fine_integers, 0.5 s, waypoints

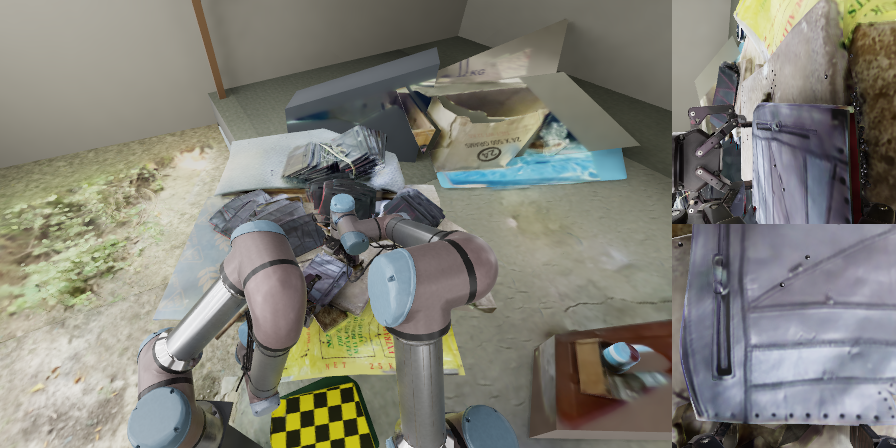R 563 -24 49, 0 0 -100, 53 85 0, 87. L 434 58 72, 77 -48 -42, -36 22 -91, 80. Camera -101 -26 963, 69 2 -73, 4 -100 1
56256,-2352,4858,-8718,-30157,-51,8689,43433,5806,7230,-11086,19998,-12742,7955

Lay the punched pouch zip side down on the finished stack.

58580,-6512,10895,-8492,-30421,47,8760,42695,6281,10587,-11089,19997,-12746,907
